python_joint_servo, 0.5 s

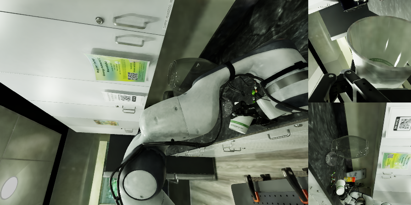R joints -35 47 -14 -110 57 66 122, 399 -110 116, 12 99 3, -33 7 -94, 73. Camera 131 -597 552, 54 83 -13, 0 -16 -99
arm.servo_j([-0.612, 0.818, -0.238, -1.924, 0.991, 1.161, 2.138])
arm.gripper.move(0.073)

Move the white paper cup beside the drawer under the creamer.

arm.servo_j([-0.632, 0.833, -0.243, -1.898, 0.973, 1.120, 2.156])
arm.gripper.move(0.074)
